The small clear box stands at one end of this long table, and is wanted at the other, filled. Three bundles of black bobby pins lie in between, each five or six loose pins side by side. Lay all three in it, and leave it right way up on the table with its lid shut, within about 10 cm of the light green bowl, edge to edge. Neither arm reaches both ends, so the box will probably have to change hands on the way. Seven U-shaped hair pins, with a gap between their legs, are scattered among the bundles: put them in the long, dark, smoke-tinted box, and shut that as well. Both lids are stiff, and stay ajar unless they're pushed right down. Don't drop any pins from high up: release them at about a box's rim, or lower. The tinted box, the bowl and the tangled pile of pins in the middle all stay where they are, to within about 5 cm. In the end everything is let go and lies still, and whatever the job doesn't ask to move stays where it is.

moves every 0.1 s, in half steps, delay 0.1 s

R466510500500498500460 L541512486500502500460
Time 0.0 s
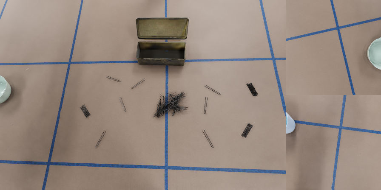C566 R702632314504600502600496506087 L290622325503600507597499477087

R434518499500496500460 L583524470498504500460
R382532500500494500460 L632540454498506500460
R340540500500492502490 L667550440498508502490
R308546499500490502460 L689556433498510502460
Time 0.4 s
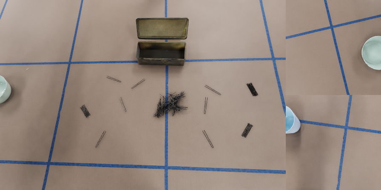C566 R695634314504600502600496507071 L299624323503600506597499476067

R288546498498488502470 L701558428498510502461
R278542499498488502485 L707560426498510500473
R272538497498488502485 L709560424498510500473
R268534499500488502490 L711560424498510500484
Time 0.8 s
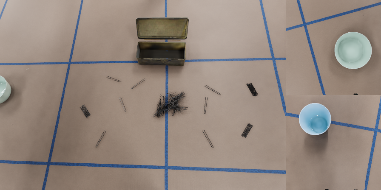C566 R672639314503600501599497511039 L322631315502600505596500472030

R266532497500488502500 L711562424498510500500
R266530497500486502500 L711562424498510500500
R266530497500486502500 L710562422498510500500
R268534497498486502500 L710562422498510500500
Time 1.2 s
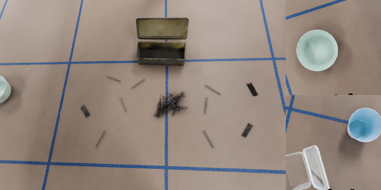C566 R644643314502600501599497516032 L347639306502600504595500468020

R268540497498486504500 L712560422498510500500
R272552497498488504500 L715560424498510500500
R276562497498488504500 L715560424498510500500
R282580497500488502500 L713562424496510502500
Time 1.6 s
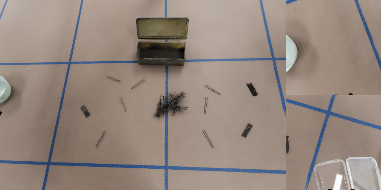C566 R617648314501600501598499522032 L372646297501600503593500464020

R290596496498488502500 L713562424496510502500
R314596497500490502500 L713562424496510502500
R336590496500490502500 L712560422498510500500
R384566498500494502500 L714560422498510500500
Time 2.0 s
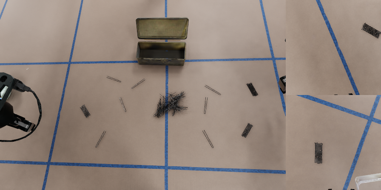C566 R592659314500600500596500527032 L397654288501600501592500460020

R426544498 L712560422498510500500
R458524498 L703560426498510502500
R478512499 L693556429498510502500
R490506500 L644542447498508502500
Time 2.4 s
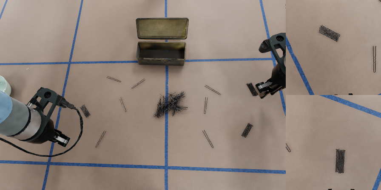C566 R581665314500600500596500529032 L422661279500600501590500457020

R494502500 L596528463
L555516479
L527508489
L514504495
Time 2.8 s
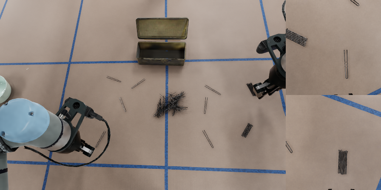C566 R580666314500600500596500529032 L436665274500600500589500454020

L506502498
hold
L496500502
L494498502
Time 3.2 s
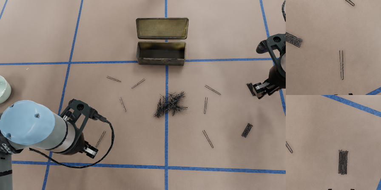C566 R580666314500600500596500529032 L438666273500600500589500454020

L494498502
L494498502
L496498502
hold
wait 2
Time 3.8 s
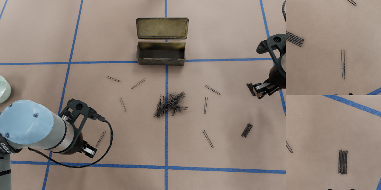C566 R580665314500600500596500529032 L437665274500600500589500454020

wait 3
R497518520 L515516517
R494534540 L528532533
R491552559 L540550550500498500500
R489562569500502498500 L547560562
R491560557 L541558552
R494552542 L530550539
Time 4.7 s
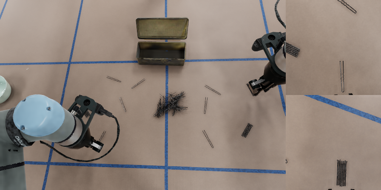C566 R579670319500600500596500529032 L441670279500600500589500454020

R495540526 L519540525
R497530514 L509530514
R498522508 L504522508
R498516504 L502516504
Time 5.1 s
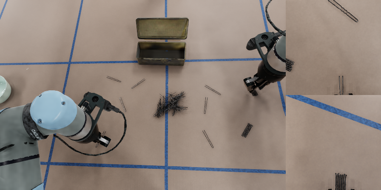C566 R579675323500600500596500528032 L444675282500600500589500455020

R498512500 L500510502
R498508500 L500506500
R498506498
R498504498
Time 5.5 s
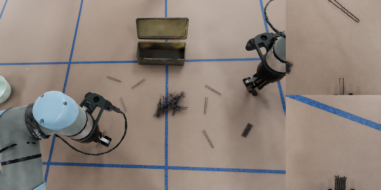C566 R579677324500600500596500528032 L444677283500600500589500455020

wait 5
L502500500
R500502502 L500502500
L500504500
R500504500 L500504500
hold
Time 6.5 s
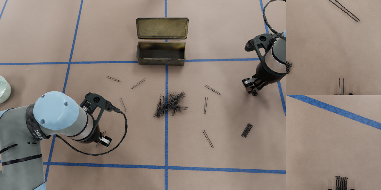C566 R579677324501600500596499528032 L444677283500600500589500455020

hold
hold
hold
hold
hold
R502502500 L500502500
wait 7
R500500500 L500502500
R498502500
R498502502
hold
hold
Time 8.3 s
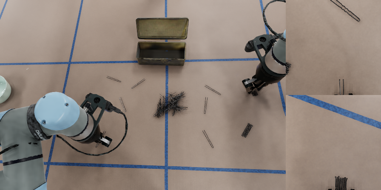C566 R579678324501600500596499528032 L444678283500600500589500455020

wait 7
R502500498 L500502500
R502502498
hold
hold
hold
hold
hold
hold
L500502500
R500502500
hold
hold
hold
hold
hold
hold
R500500500
R500498500
hold
hold
L500502500
hold
hold
hold
hold
hold
hold
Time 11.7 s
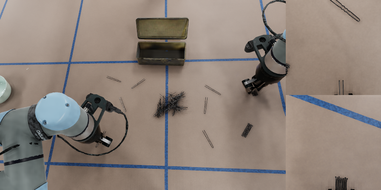C566 R579678324501600500596499528032 L444678283500600500589500455020

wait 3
R500500502500500502482
R500500502500500502482
R500500500500500500482
hold
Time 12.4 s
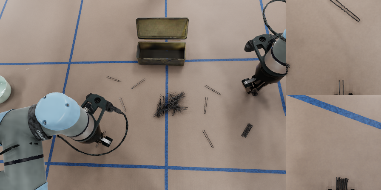C566 R578678324500600500596500528028 L444678283500600500589500455020

R504504500500500500491
R504504498
R504502500
R502502500
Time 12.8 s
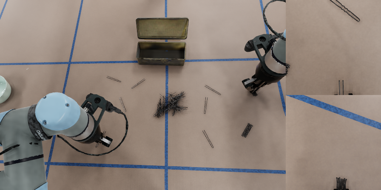C566 R578678324500600500596500528015 L444678283500600500589500455020

hold
hold
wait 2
R500500500500500500486
R500500500500500500486
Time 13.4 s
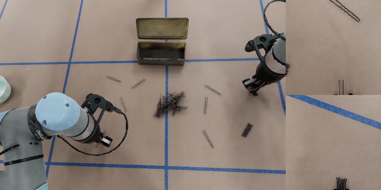C566 R579678324500600500596500528015 L444678283500600500589500455020

R500500500500500500486
hold
R500494498500500500488
R500490498500500500490
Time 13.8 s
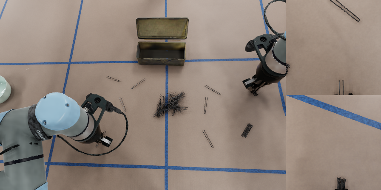C566 R579678324500600500596500528011 L444678283500600500589500455020

R498490500500500500490
R498492500500500500490
R498494500
R498496500
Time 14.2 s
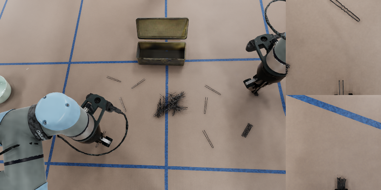C566 R579678324500600500596500528011 L444678283500600500589500455020

R498496500
R498496500
R498496500
hold
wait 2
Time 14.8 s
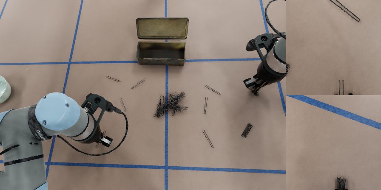C566 R579677324500600500596500528011 L444678283500600500589500455020

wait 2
R510476498
R520450493
R559418479500504500490
R594396465500506500490
R636408449500508500490
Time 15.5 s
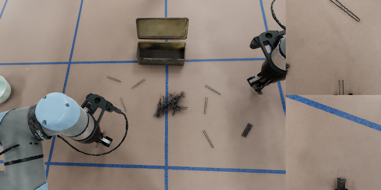C566 R582672323500600500596500528011 L444678283500600500589500455020

R665426438500510500490
R683456431500510500490 L498500500
R691480427500510500490 L498498500
R657522438500508500490
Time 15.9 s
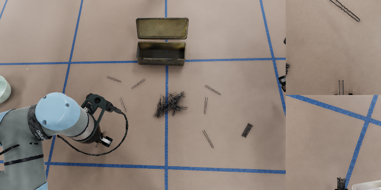C566 R600663316500600500597500524011 L444678283500600500589500455020

R622556452
R577570470
R547576482
R523558489500500500515
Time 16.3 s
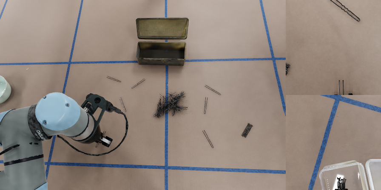C566 R616667310500600500598500521011 L444678283500600500589500455020

R512540493500500500515
R506524496500500500515
R504514498500500500515
R502508498500500500513
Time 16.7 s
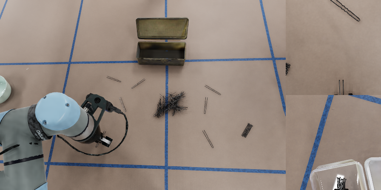C566 R618672309500600500598500521020 L444678283500600500589500455020

R502506498
R502504498
hold
hold
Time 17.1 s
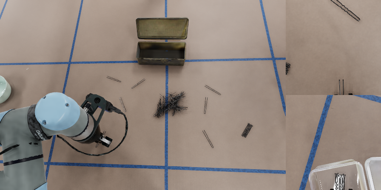C566 R618673309500600500598500521026 L444678282500600500589500455020

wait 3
R498466500
R496434500
R451426476500520500500
R406430452500542500500
R360454427500562500500
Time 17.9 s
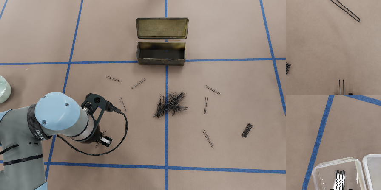C566 R617668308500600500598500519026 L444678283500600500589500455020

R329476408500576500500
R311492399500584500500
R301500393500586500500
R295506392500588502500 L500502500
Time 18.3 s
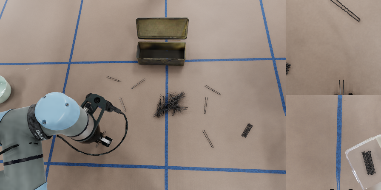C566 R599664299500600500600500490026 L444678283500600500589500455020

R292508390500590502500
R309508397500582502500
R325508406500576502500
R373504432500554500500
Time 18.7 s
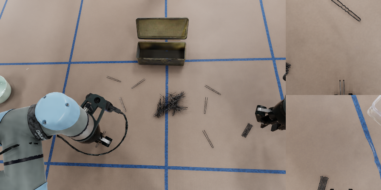C566 R575666286500600500590500456026 L444678283500600500589500455020

R416502454500536500500
R451500474500520500500
R475498487500510500500
R488498495
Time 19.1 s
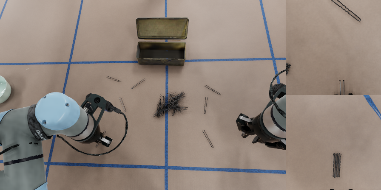C566 R563666279500600500580500440026 L444678283500600500589500455020

R492496498
R496496500
hold
hold
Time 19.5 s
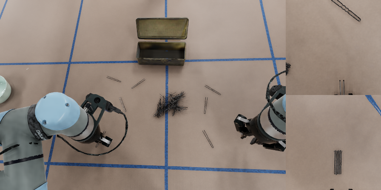C566 R562666279500600500579500439026 L444678283500600500589500455020

hold
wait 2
L500500500500500500487
L500500500500500500487
L500500500500500500487
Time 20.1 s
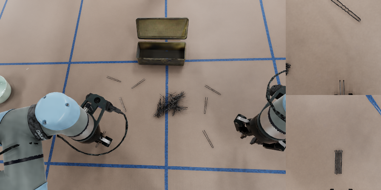C566 R561666279500600500579500439026 L444678283500600500589500455020

hold
hold
hold
hold
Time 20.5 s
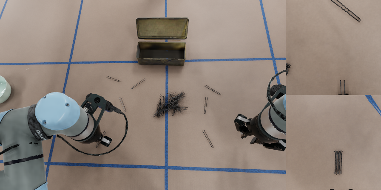C566 R562666279500600500579500439026 L444678283500600500589500455007

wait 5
L500500500500500500492
L500500500500500500492
L500500500500500500492
hold
hold
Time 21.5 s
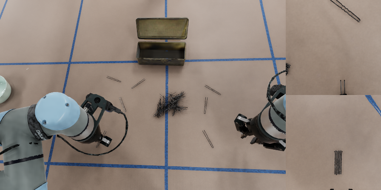C566 R562666279500600500579500439026 L444678283500600500589500455001

L496496500
L496498500
L496498500
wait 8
R511518517 L500480496500500500521
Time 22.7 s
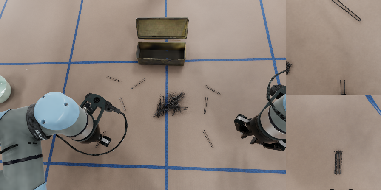C566 R562666279500600500579500439026 L444678283500600500589500455000

R524536535 L498464490500500500521
R534552550 L487446471500500500521
R543562562 L476434451500500500521
R534558550 L471434441500500500508
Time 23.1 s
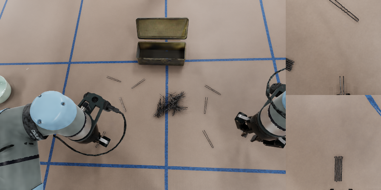C566 R564670282500600500579500439026 L443674282500600500589500455017

R526552537 L471440437
R515540523 L478456453
R509530514 L486472467
R504522508 L493486480
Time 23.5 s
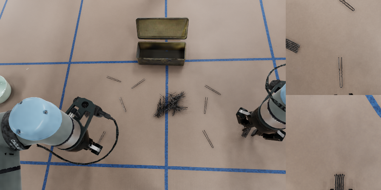C566 R567676287500600500579500439026 L440667275500600500589500455021

R502514504 L497494488
R500508504500500500486 L500498494
R500504502500500500486 L500500496
R500502502500500500486
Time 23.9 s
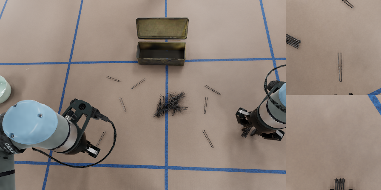C566 R568678287500600500579500439026 L439666274500600500589500455021

hold
R500500500500500502493
hold
hold
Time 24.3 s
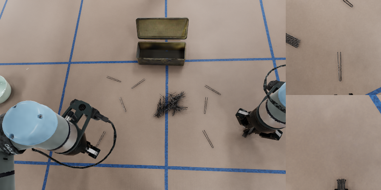C566 R567678288500600500579500439012 L439666273500600500589500455021

hold
hold
hold
hold
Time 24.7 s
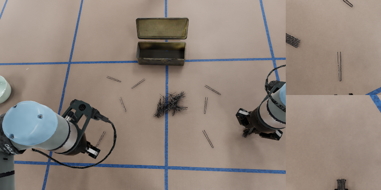C566 R568678288499600500579500439012 L439666273500600500589500455021

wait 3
R500500500500500498488
R500500500500500498488
R500500500500500498488
hold
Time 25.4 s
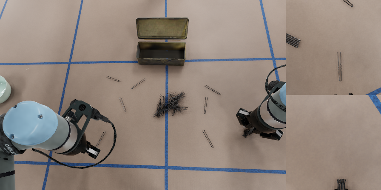C566 R568678288500600500579500439011 L439666273500600500589500455021

R498500500500500500490
R498500500500500500490
R498500500500500500491
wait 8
R506474508
R511448515500498500492
R535418554500490500492
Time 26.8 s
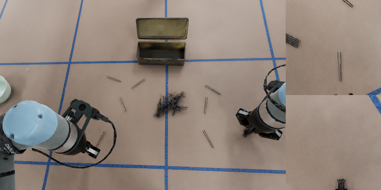C566 R568678288500600500579500439009 L439666273500600500589500455021

R558396589500482500492
R584388620500476500492
R603386639500472502492
R625400642500470502492 L509518520
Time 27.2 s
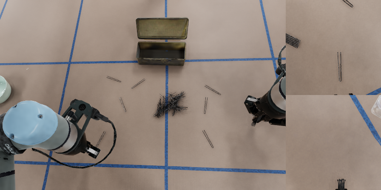C566 R574667297501600499583499444009 L439666273500600500589500455021

R645412639502470502492 L518536537
R669446610502468500492 L525554555
R692476581500468500492 L529564567
R693512525500468500492 L525562555
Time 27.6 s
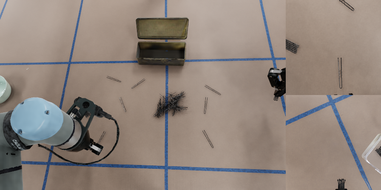C566 R590657313500600500589500455009 L441669277500600500589500455021

R687540477500468500492 L518556541
R648570459500476500492 L511542525
R610592455500482500492 L505532514
R568592467500490500492 L502522508
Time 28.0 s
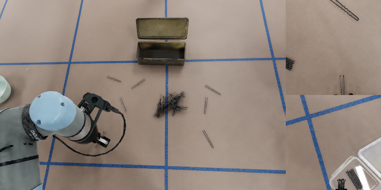C566 R611661313500600500594500466009 L443676282500600500589500455021

R539588478500494500492 L500516504
R519564487500496500518 L500510502
R510540494500498500518 L500506502
R506522496500500500518 L500504500
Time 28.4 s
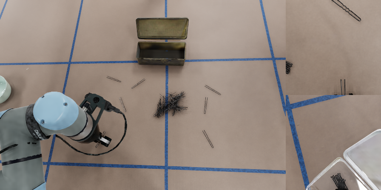C566 R617671310500600500595500469009 L443678283500600500589500455021

R504510498500500500518
R502504500500500500513
hold
hold
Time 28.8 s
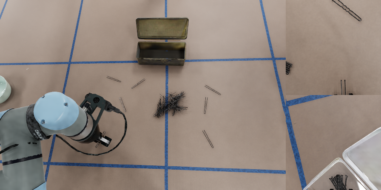C566 R618673310500600500595500470027 L443678283500600500589500455021

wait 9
R500470500
R498442500
R457430478500490500489
R414430458500478500489
